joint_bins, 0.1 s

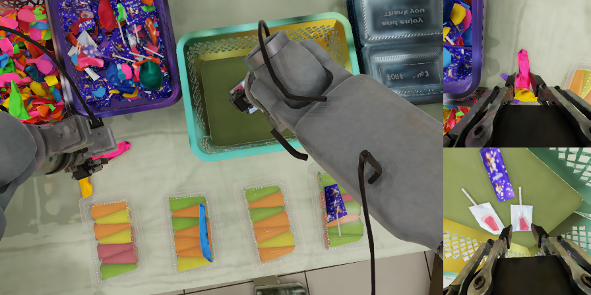R joints 30 85 -116 49 -51 40 5, 665 -85 16, 20 12 -97, -52 85 -1, 41. L joints -34 -70 123 -56 -72 10 45, 596 204 12, 2 -18 -98, -99 -16 1, 28. Camera 506 -12 783, 7 -1 -100, -19 -98 0

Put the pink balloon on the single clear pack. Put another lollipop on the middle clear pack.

129 128 128 129 129 128 127 0 128 128 128 128 128 128 128 0
